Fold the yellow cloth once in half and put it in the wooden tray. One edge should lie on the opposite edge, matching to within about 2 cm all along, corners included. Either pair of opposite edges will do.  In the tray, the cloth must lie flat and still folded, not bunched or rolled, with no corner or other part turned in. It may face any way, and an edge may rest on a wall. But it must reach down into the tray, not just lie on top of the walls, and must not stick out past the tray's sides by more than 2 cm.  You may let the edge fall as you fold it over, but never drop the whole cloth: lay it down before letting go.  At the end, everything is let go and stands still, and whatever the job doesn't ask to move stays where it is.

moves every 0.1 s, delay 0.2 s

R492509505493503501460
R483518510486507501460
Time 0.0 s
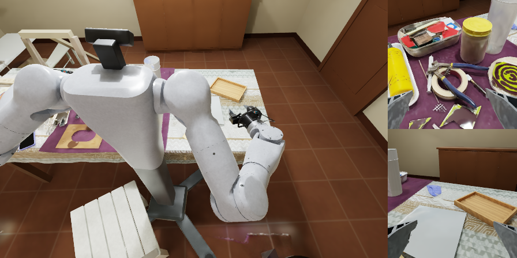C554 R556656399470524593595500531079e533613280 L361660439537560571589499454079e347616316

R475520511484507502465
R474519510484507502484
R474519509483507502494
R472518509484507502500
R471517509484507502500
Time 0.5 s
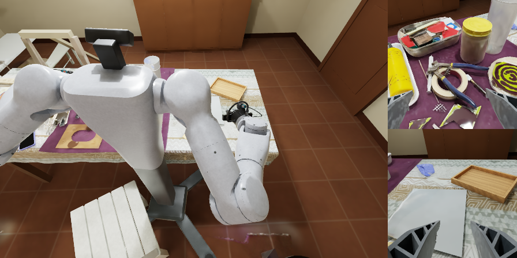C554 R548665404482547587598508516031e533612280 L361660439537560571589499454079e347616316

R471516509485506502500
R470515509485506501500
R470516509485507502500e497533520
R468513510486507502500
R469513510486508502500
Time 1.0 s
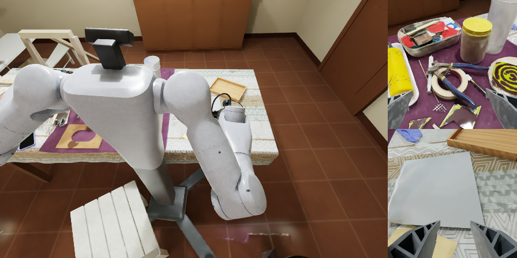C554 R535677406493572569599513498031e534619284 L361660439537560571589499454079e347616316

R466512509487508503500e497535533
R465512509487508504500e514523537
R467516501484507502500
R466517499482507501500e499529544
R463517498482507502500e491530545
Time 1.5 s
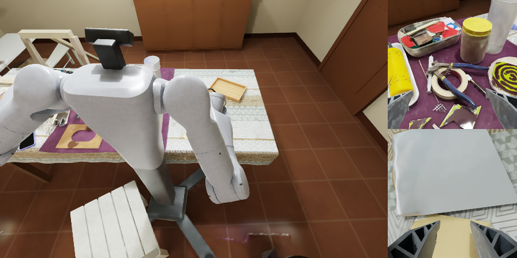C554 R522684407498586550597514480031e531634296 L361660439537560571589499454079e347616316

R462516497482508502500e517515553
R464513496484507502500
R479510496488503498500
R493508497491502496500
R499503501495501497500e530477538
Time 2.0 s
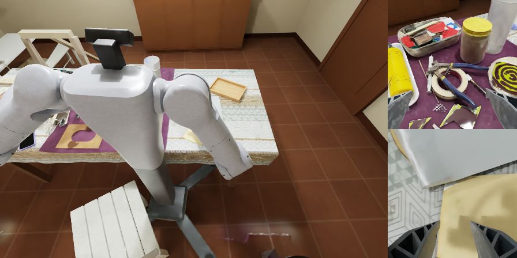C554 R501694403497598519592510461031e541641322 L361660439537560571589499454079e347616316

R498502501496501498500e517485529
R495503499496502499500
R493503498496502499500
R493503498496502500500e506491521
R496502500497501499500
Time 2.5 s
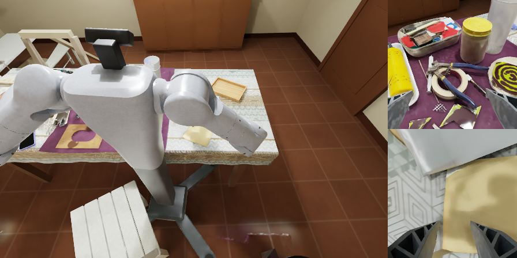C554 R497697400500600508590503457031e553632340 L361660439537560571589499454079e347616316

R498501502498501499500
R497502500
R496502499498501500500
R495502498497501500500e504492514
R496501500e504491515
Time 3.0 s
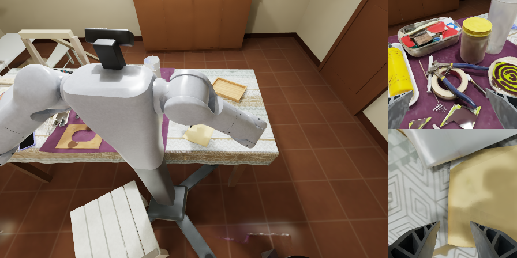C554 R495698399500600503589501455031e555630346 L361660439537560571589499454079e347616316

R501500503
hold
hold
hold
hold
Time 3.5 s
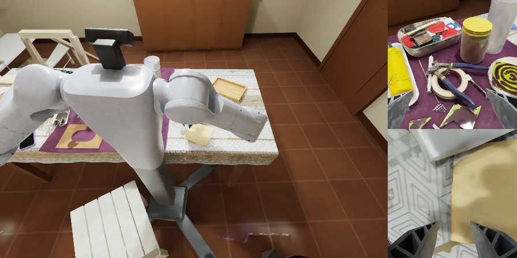C554 R493698399500600501589500454031e556628351 L361660439537560571589499454079e347616316

R500503500499501500500
R499505500
R498505501e504493508
R498504501e506489510
R503503503
R502504502
R500505501
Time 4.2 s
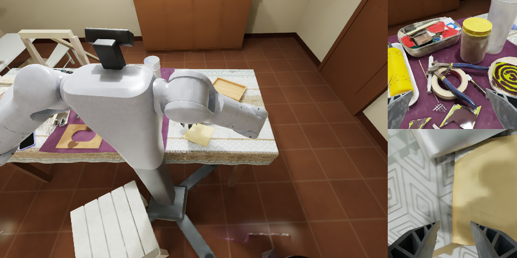C554 R493700399500600500589500454031e556626353 L361660439537560571589499454079e347616316

R499504500e504492508
R498504500e504490509
R503503503
R501505502500500500500
R500504500
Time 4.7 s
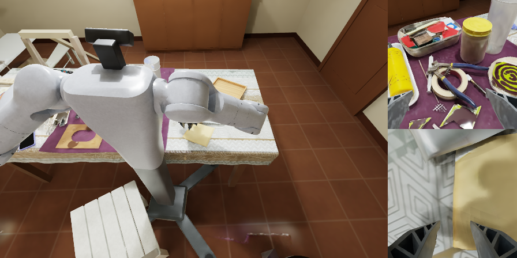C554 R493702399500600500589500454031e557624356 L361660439537560571589499454079e347616316

R500504500e502494506
R499505500e502493507
R502505502
R501504501
R500504500
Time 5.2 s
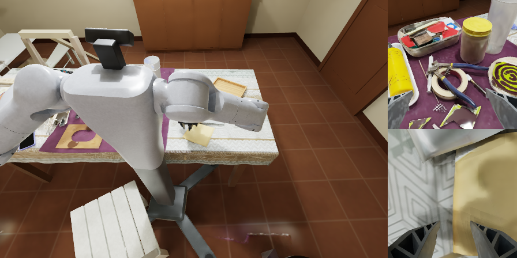C554 R493705399500600499589500454031e557623358 L361660439537560571589499454079e347616316

R499505500
R499506499e501496506
R499505499e502494507
R500500500
hold
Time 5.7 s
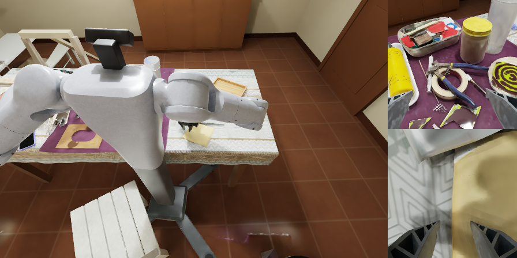C554 R493707399500600499589500454031e557622359 L361660439537560571589499454079e347616316

hold
hold
R500500499500500500469
R500501499500500500469
R499501500500500500483
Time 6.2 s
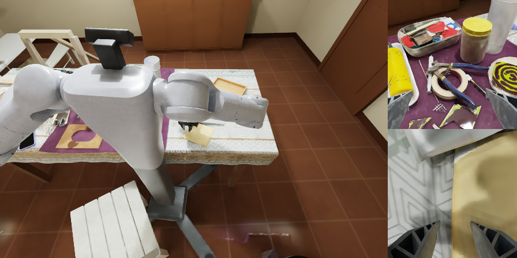C554 R493707399500600499589500454031e558621360 L361660439537560571589499454079e347616316

R500501500500500500492
R500501500500500500492
R500501499500500500492
R510499489500497501492
R521497479501495502492
R523497478501496501492
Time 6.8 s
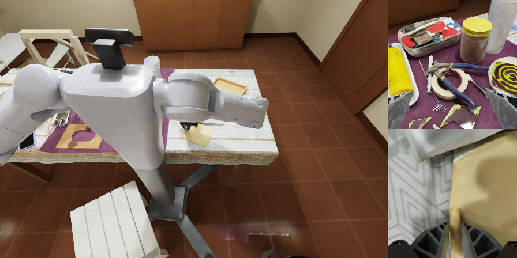C554 R493707399500600500589500454009e558621360 L361660439537560571589499454079e347616316

R526489482503496505492
R529482485505495511492
R537478487506497512492
R536477489506498513492
R533478491506497513492
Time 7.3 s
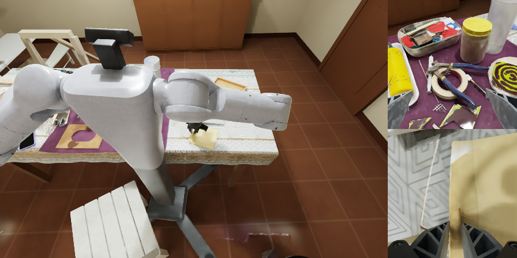C554 R501703391487599504592513463009e568607347 L361660439537560571589499454079e347616316

R534480492505497513492
R534487492505498514492
R535492492505498514492
R535498491504497514492
R535502493504497514492
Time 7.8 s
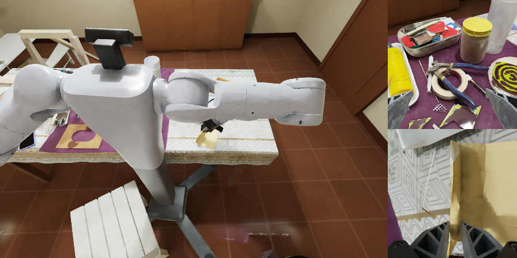C554 R514693388459590514586544472009e573581331 L361660439537560571589499454079e347616316

R535508493503499513492
R531511493503500511492
R523511494502500509492
R517511496501500506492
R512510497500500503492
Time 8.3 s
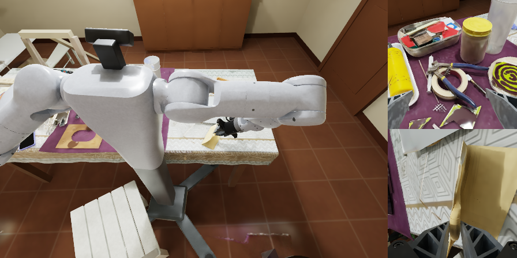C554 R530693385436575518573566481009e572580330 L361660439537560571589499454079e347616316

R509509498
R507507499501500502492
R505505499
R504505498
R503504499
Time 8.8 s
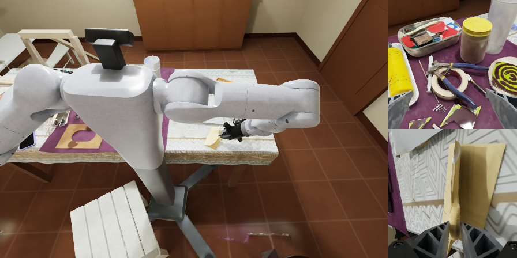C554 R537697383432571519568571481009e573585332 L361660439537560571589499454079e347616316

R503503500
R503503500500500501492
R503503499
R502503499
hold
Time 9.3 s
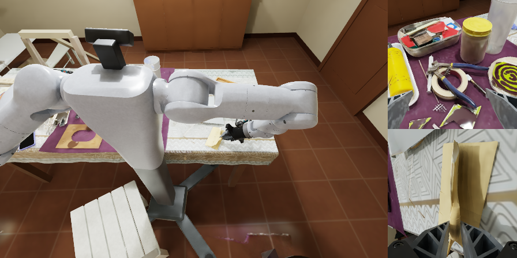C554 R540700382431570519568571481009e573587333 L361660439537560571589499454079e347616316

hold
R498499501
hold
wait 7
R500500500500500501519
R500500500500500501519
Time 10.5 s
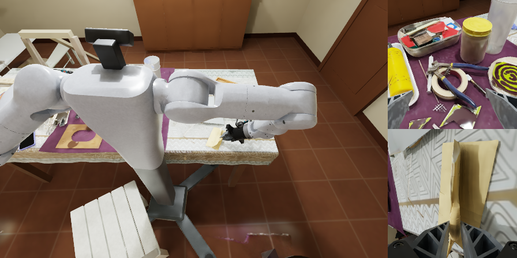C554 R540700382431570519567572481009e573588333 L361660439537560571589499454079e347616316

R501501500500500500515
hold
hold
hold
hold
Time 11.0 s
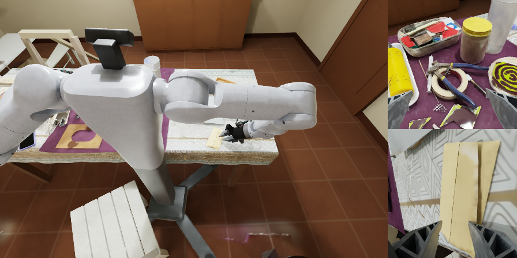C554 R540700382430569519567572481027e573588333 L361660439537560571589499454079e347616316

R501501500498501494500
R501501500496502487500
R500497501496502486500
R501496501496502486500
R501497501495503485500
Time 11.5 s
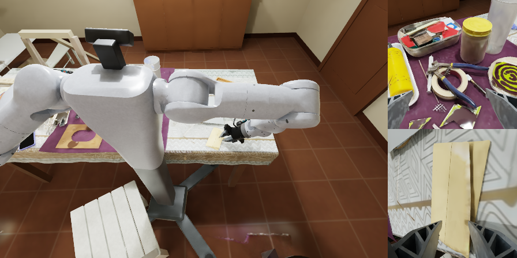C554 R540702382440578517575562477027e573585332 L361660439537560571589499454079e347616316

R500497501495503485500
R499499501496502486500
R500500502496502486500
R499501502496502486500
R499502502496502486500
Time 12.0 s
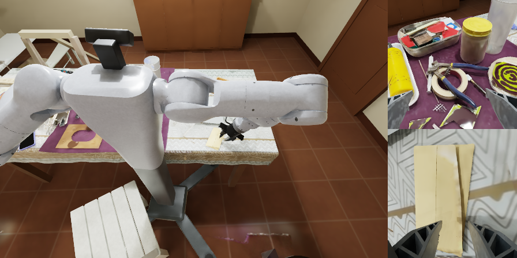C554 R542702382462592512587539469027e572579329 L361660439537560571589499454079e347616316

R496501502497501493500
R494499503
R498499501
hold
hold
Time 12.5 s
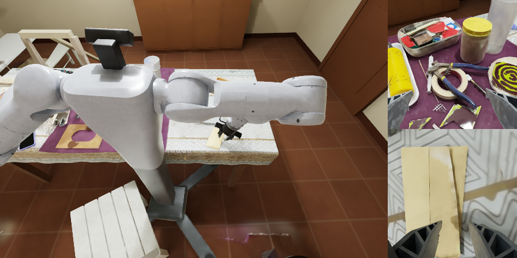C554 R542703383480598507591522465027e572580330 L361660439537560571589499454079e347616316

R500502500
R500504500500500499500
R500506499
R500505498
R500505498
R500505499
R500506498
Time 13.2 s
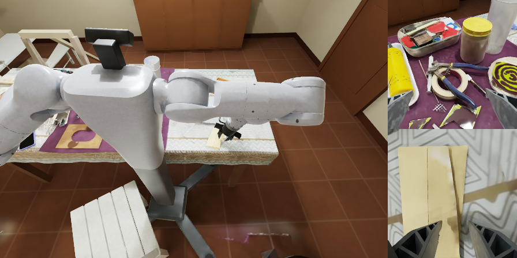C554 R542704383480598508591521465027e573581331 L361660439537560571589499454079e347616316

R500505499
R500505499
R500505499
R500506498
R499505498
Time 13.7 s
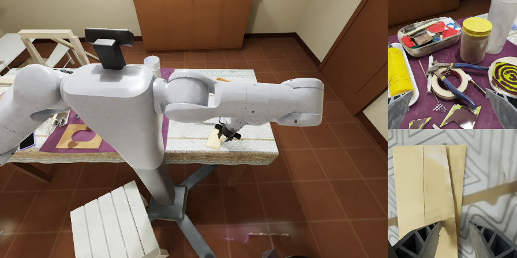C554 R542706383481598508591521465027e573583331 L361660439537560571589499454079e347616316

R500500500
R500500500
R500499500
R500499499
R501498499
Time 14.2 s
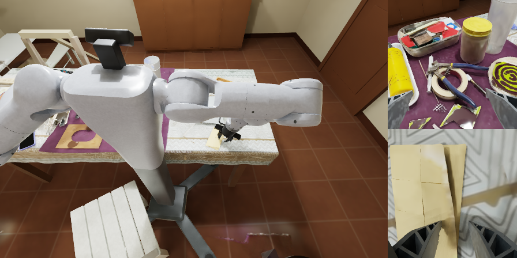C554 R542707383480598508591521465027e573583332 L361660439537560571589499454079e347616316

hold
hold
hold
hold
R500501500500500500473
R500502500500500500473
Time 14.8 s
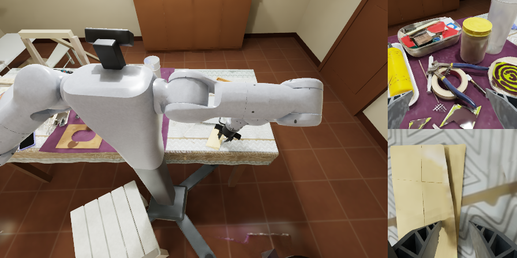C554 R542707383480598508591521465027e573583331 L361660439537560571589499454079e347616316

R501502499500500500485
R500502499500500500491
R501502499500500500491
R500502499500500500491
R500484499
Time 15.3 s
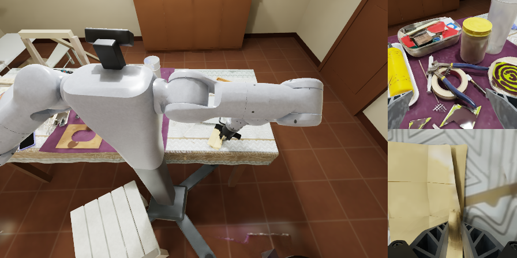C554 R542707383480598508591522465010e573582331 L361660439537560571589499454079e347616316

R500466499
R504456505501504499491
R507456509501508499491
R508462512501511499491
R509468515501513499491
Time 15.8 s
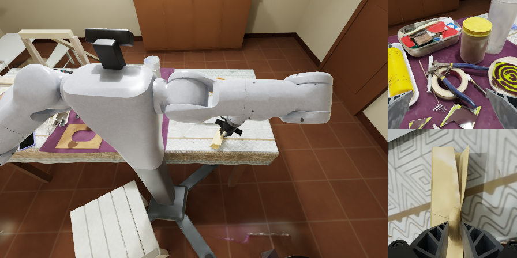C554 R542696383480598508590522463010e572575328 L361660439537560571589499454079e347616316

R506482510501508499491
R504493505e499493501
Re500496503
hold
hold
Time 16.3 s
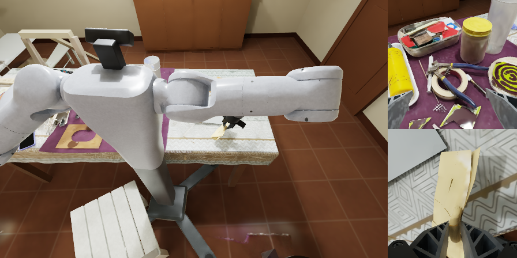C554 R544684388482598512584522450010e570568324 L361660439537560571589499454079e347616316

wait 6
R499499515501506500491
R499498531502512500491
R499498534502511500491
R499499534503512501491
R500499537503514501491
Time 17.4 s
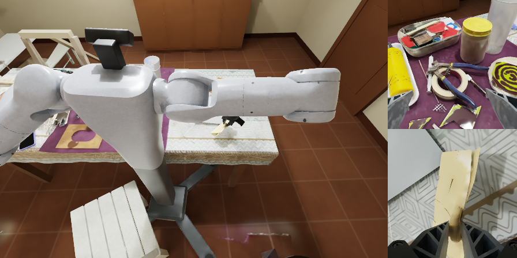C554 R544684392483598514579522442010e571570325 L361660439537560571589499454079e347616316

R500499533502511501491
R499498535503511501491
R500498537503514500491
R499499534503512501491
R498499534503511501491
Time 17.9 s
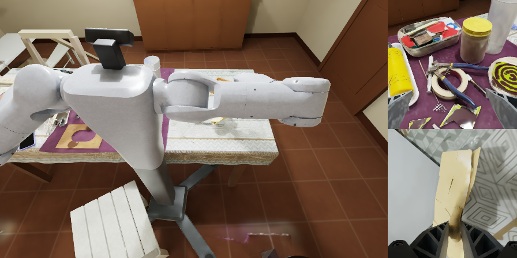C554 R545683410487597521561525425010e572581331 L361660439537560571589499454079e347616316

R501499536502513501491
R498498534502512501491
R499499534503512501491
R499499537503513501491
R499499533502512501491
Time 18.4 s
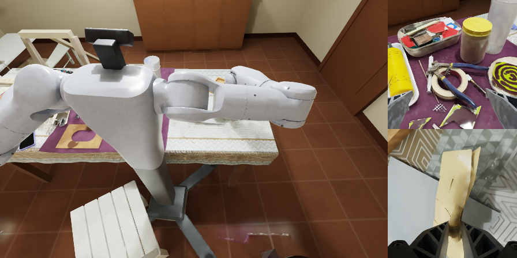C554 R546683427492596528543528414010e572591339 L361660439537560571589499454079e347616316

R498499534503512502491e492530518
R500500537503513501491e489534520
R498504529501512502491
R496503530501512502491
R500499536503514501491
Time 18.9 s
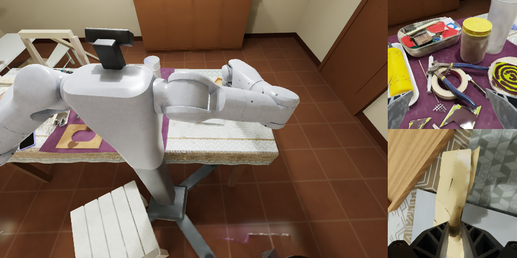C554 R547682443498594533521533408010e569603348 L361660439537560571589499454079e347616316

R498499533503512502491
R498499533502511502491
R501499537502513501491e480521529
R499499534502512501491e480519527
R496501533502512502491
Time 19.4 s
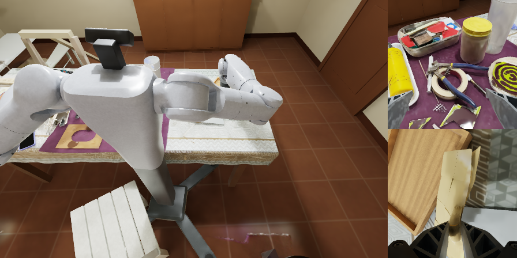C554 R549682459505593536499536407010e563612360 L361660439537560571589499454079e347616316

R500501536503514501491
R499500532502512501491
R504502531502511501491
R511504532502513501491
R511505529502512501491
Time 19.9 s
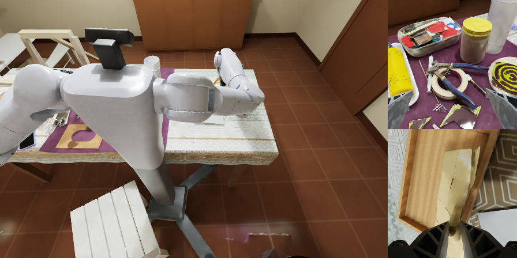C554 R551683475513592537478539411010e552618373 L361660439537560571589499454079e347616316

R510510527502511501491
R514516526502512501491
R511517523502510501491
R501519511501505501491
R494522501
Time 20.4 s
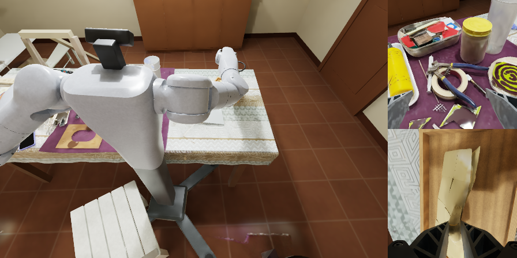C554 R559688488520591537459542419009e540618386 L361660439537560571589499454079e347616316

R494523495
R496515496
R496511496
R496510496
R495512494
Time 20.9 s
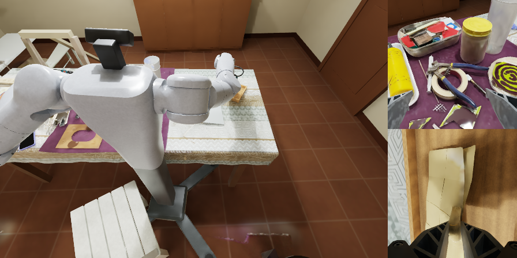C554 R558697489521590537456543421009e534619389 L361660439537560571589499454079e347616316

R496510495
R498507497
R499506497
R498505497
R498506497
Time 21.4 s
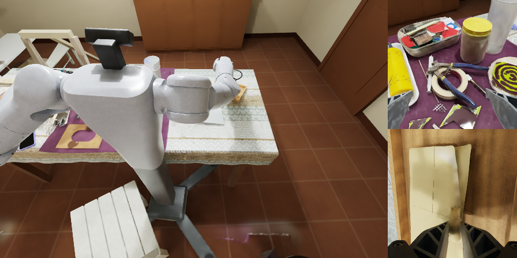C554 R557701487521590537456543421009e534621388 L361660439537560571589499454079e347616316

R499505498
R499505498
R499503498
R498502499
R498501500e496504500
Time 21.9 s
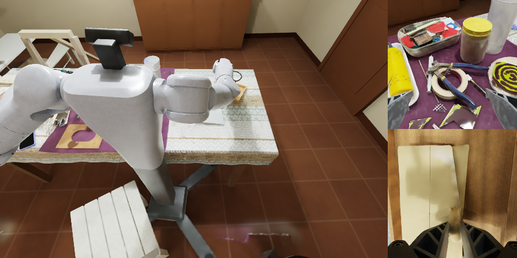C554 R557703486521590537456543421009e534622387 L361660439537560571589499454079e347616316

hold
R495502499
R497502499
hold
hold
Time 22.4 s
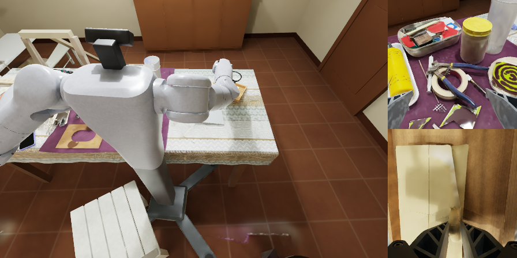C554 R556703486521591537456543421009e534623387 L361660439537560571589499454079e347616316

hold
hold
hold
hold
hold
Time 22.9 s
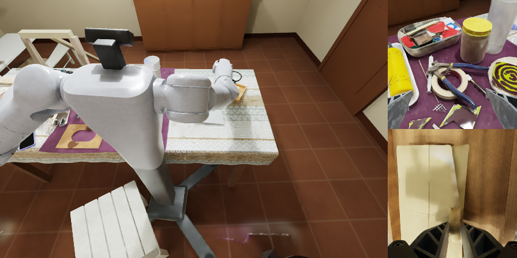C554 R556703486521591537456543421009e533623387 L361660439537560571589499454079e347616316

R500500500500500500517
R500500500500500500517
R500500500500500500514
hold
hold
hold
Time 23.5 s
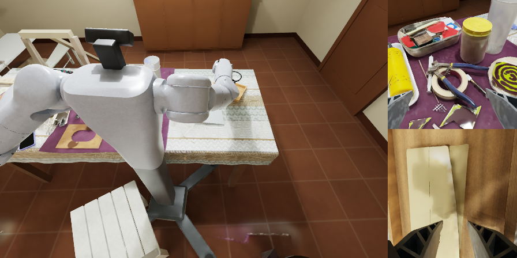C554 R556703486521591537456543421025e534623386 L361660439537560571589499454079e347616316

hold
R497478494
R494456488
R495445484
R494447479
R497469486
R502490496
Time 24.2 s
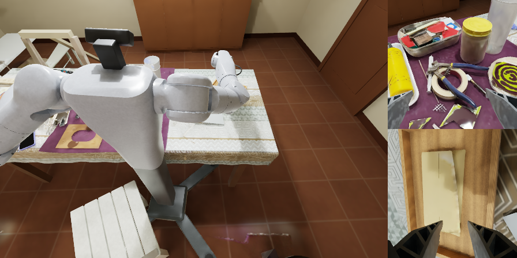C554 R552687480520591536455541421025e543623380 L361660439537560571589499454079e347616316

R502501498
hold
hold
hold
hold
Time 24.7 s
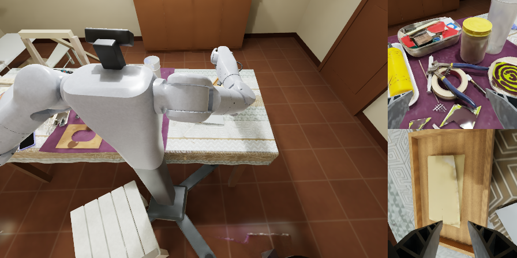C554 R552682478520591537456542421025e547622377 L361660439537560571589499454079e347616316

hold
hold
hold
hold
hold
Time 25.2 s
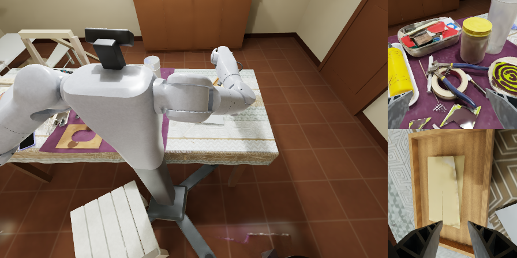C554 R552682478521591537456542421025e547622376 L361660439537560571589499454079e347616316

hold
hold
hold
hold
